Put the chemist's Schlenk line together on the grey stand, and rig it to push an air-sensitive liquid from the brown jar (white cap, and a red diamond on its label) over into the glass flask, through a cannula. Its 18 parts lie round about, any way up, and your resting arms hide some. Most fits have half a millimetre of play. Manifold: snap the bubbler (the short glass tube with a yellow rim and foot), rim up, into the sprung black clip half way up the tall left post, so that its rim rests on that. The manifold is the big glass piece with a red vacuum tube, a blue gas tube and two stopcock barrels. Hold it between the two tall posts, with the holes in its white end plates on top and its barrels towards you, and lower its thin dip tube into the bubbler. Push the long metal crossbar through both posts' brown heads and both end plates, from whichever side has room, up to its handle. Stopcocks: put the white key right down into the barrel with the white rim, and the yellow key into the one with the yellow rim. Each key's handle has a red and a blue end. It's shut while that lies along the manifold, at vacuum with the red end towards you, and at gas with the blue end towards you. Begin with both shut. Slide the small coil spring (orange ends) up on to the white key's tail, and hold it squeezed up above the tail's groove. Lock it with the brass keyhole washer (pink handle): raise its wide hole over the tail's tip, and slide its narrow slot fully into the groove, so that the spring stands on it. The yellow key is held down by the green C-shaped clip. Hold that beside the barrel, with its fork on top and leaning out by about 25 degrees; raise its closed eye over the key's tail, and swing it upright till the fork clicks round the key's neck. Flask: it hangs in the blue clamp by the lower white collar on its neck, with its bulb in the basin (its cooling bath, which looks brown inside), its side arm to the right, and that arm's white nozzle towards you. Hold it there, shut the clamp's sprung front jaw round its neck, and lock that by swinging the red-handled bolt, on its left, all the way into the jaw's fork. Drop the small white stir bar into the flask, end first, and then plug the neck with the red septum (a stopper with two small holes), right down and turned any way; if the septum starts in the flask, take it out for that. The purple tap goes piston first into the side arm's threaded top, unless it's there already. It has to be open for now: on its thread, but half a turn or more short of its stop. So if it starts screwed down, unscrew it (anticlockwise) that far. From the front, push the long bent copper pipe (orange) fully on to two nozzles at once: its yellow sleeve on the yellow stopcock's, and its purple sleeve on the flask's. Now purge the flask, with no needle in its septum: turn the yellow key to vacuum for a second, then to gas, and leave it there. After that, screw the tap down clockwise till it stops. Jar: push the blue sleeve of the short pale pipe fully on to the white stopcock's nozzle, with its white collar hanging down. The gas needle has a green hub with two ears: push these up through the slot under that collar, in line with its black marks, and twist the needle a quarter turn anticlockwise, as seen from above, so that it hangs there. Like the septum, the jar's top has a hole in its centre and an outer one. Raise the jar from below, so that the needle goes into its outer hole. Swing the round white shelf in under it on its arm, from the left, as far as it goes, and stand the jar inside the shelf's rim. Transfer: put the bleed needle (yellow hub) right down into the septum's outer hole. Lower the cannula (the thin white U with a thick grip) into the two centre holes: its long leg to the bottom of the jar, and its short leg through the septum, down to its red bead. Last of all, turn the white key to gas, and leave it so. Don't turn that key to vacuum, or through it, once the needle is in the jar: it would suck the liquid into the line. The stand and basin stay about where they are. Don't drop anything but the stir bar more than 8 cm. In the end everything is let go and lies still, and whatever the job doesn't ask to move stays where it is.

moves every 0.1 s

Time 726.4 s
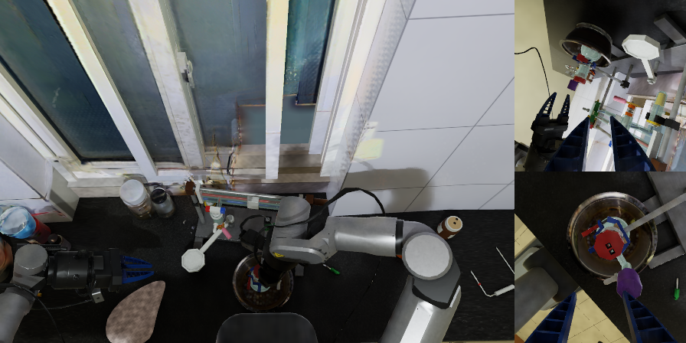C563 R506775314489599493561512579049e571684302 L425773319586550513464540584021e370714250

R514498516505507490500e490495502
R511498513504506492500e491497502
R507498509503504494500e493498502
R503499505502502497500e496499501
